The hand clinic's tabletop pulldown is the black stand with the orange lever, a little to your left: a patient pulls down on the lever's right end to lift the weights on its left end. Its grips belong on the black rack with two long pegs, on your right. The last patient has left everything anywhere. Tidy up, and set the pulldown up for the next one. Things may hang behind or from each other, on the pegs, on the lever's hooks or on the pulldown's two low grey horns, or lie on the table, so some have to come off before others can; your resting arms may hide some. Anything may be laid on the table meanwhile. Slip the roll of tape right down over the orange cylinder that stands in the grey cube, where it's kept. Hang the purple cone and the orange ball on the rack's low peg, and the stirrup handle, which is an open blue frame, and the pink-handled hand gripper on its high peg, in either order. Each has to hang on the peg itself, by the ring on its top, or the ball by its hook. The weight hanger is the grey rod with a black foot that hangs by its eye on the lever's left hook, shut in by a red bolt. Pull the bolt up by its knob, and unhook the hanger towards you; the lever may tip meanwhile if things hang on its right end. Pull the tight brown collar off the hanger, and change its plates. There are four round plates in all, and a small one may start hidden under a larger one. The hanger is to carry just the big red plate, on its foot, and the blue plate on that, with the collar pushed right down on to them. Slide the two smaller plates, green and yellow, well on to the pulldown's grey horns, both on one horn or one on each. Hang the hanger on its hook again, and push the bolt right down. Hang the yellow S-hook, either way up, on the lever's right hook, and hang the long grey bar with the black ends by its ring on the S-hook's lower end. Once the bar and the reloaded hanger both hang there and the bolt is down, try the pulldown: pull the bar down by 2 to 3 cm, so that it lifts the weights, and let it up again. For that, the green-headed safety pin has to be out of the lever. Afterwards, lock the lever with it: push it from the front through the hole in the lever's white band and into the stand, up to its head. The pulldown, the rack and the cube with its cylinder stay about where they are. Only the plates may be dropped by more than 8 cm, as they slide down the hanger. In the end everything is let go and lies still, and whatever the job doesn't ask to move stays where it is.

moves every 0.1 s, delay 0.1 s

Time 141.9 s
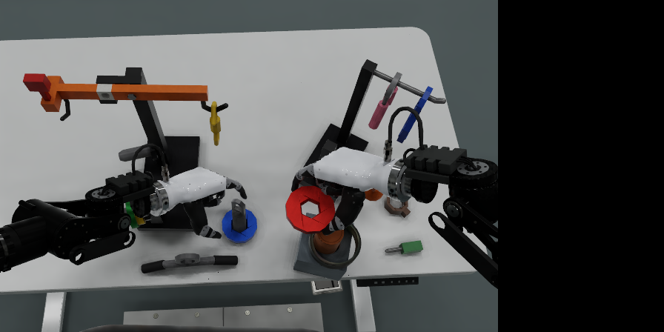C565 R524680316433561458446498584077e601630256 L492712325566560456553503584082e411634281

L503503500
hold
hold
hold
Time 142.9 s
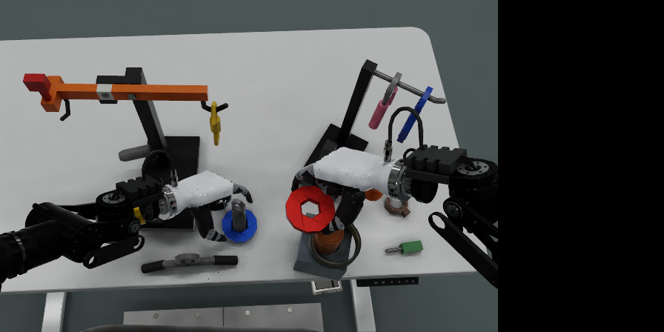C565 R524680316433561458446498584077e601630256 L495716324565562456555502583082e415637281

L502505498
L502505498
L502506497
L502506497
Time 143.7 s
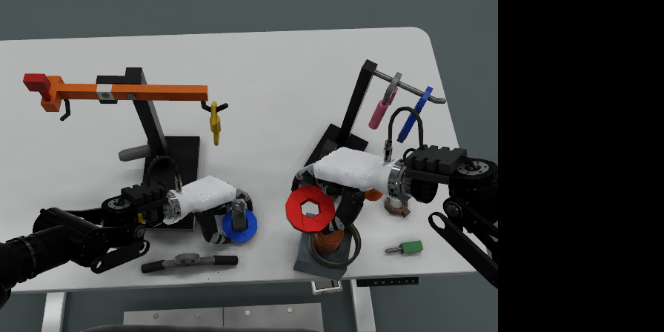C565 R524680316433561458446498584077e601630256 L496720324565562456555502583068e417640280

L500501499499500500460
L500501499500500500460
L500500499500500500460
hold
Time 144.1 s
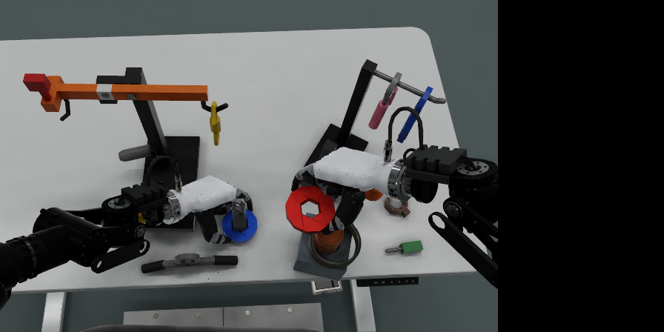C565 R524680316433561458446498584077e601630256 L496720323565561456555502583068e417640280

hold
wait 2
L500490500
L500480500
L500469502
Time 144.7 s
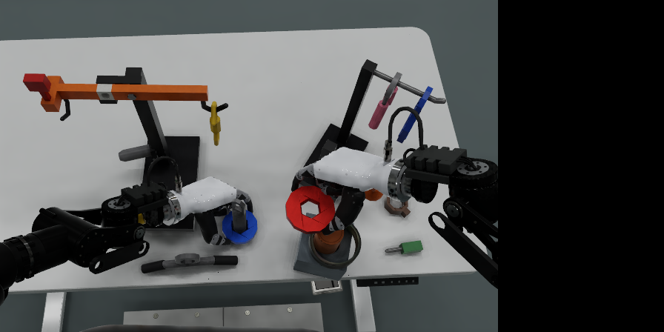C565 R524680316433561458446498584077e601630256 L496717322565562455555503583068e415637281

L499464503
L499461503
L499461503
L499461503
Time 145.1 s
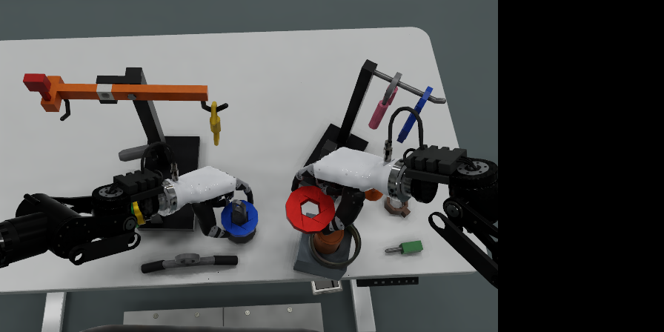C565 R524680316433561458446498584077e601630256 L496705322565561455555503583068e410629282

L499461503
L499461503e487481497
L500461503e488483496
L498471502
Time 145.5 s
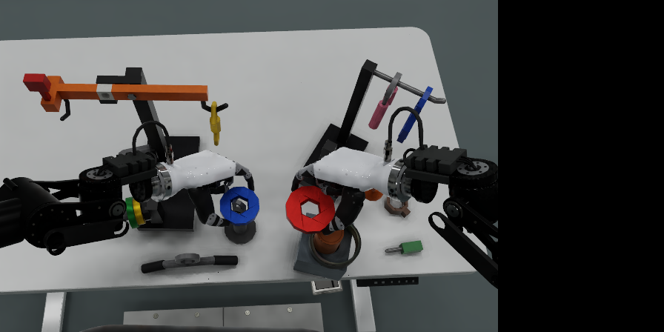C565 R524680316433561458446498584077e601630256 L496690323565561455555503583068e406621282

L499478502
L500488502
L501495501
hold
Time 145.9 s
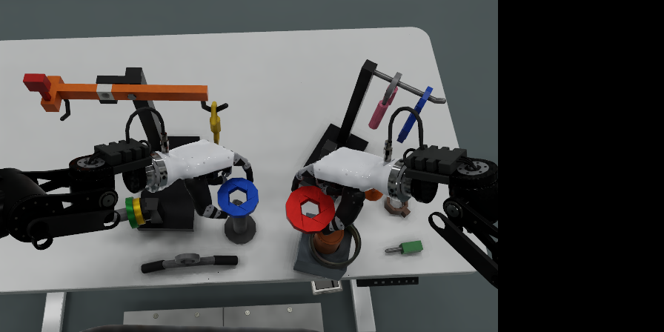C565 R524680316433561458446498584077e601631256 L496683323565562455555502583068e403617281

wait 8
R488499502 L490494502
R476499505 L480490503
R457497509501499502490 L466484506
R447497513501499503490 L459480507
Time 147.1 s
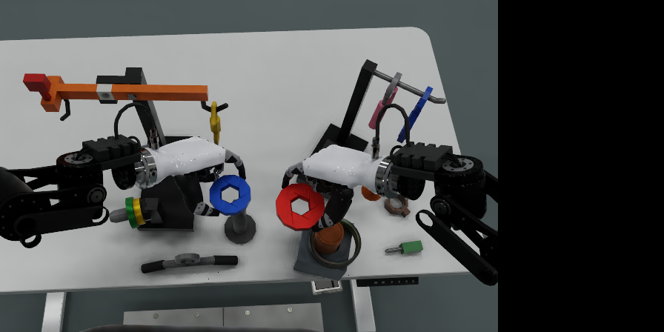C565 R518680318433562459446498584077e598634260 L491680323565561455556502583068e400614279

R446501511 L458480509
R452505508 L462483508
R466508503 L472488506
R478508499 L480492504
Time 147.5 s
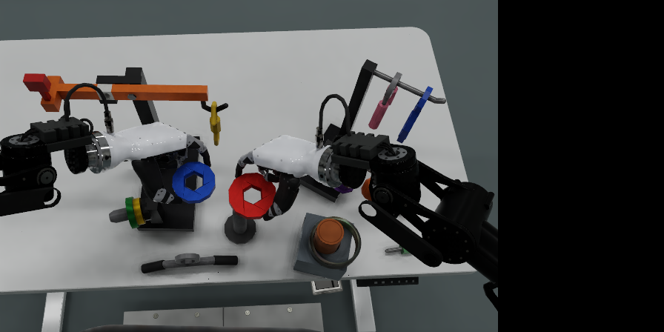C565 R499681323432561459446497584077e588641271 L477673326565561455555502583068e392609274

R491505500 L490497501
R496501500 L495500501
hold
hold
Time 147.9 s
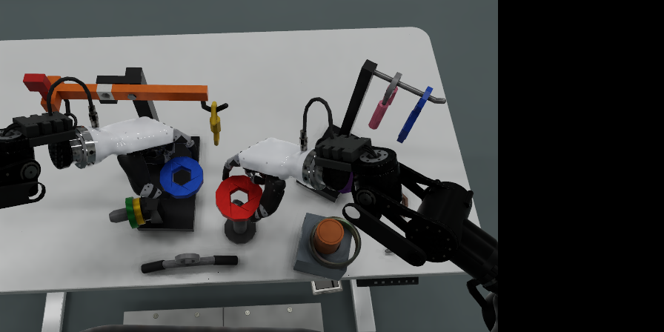C565 R496683323432560458446496584077e585644273 L473671327565561456555502583068e390608272

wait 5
R500509500
R500517499499500499490
R500524497
R499526499
R500529498
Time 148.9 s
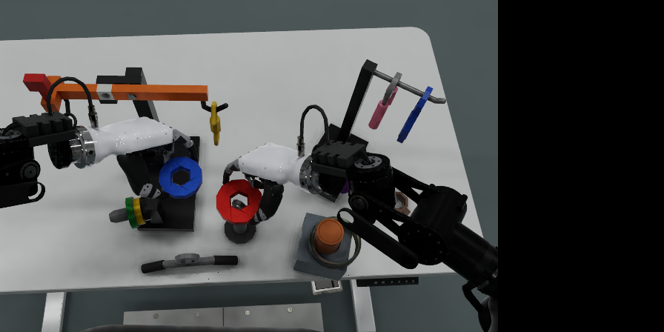C565 R495689323432561459446497584077e584646273 L473671327565561455555502583068e391608272

R500529498
R499527498
R499524498
R499517498
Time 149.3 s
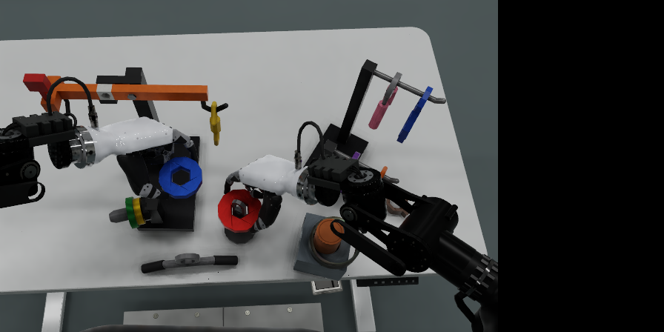C565 R495701323432561458446497584077e583650272 L473671327565561455555502583068e391608272

R500514498
R500512498
R500512498
R500510499
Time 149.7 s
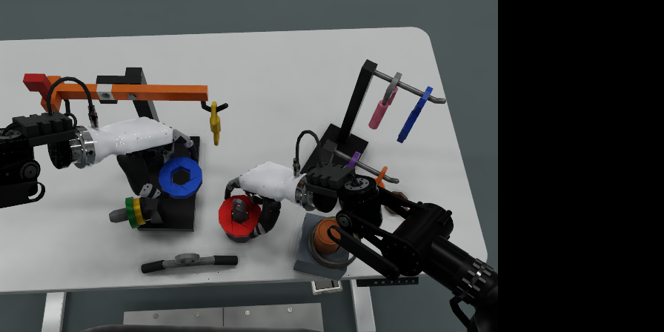C565 R495706323432561458446497584077e582651271 L473671327565561455555502583068e391608272

R500507499
R500506499
R499507498
R499508498
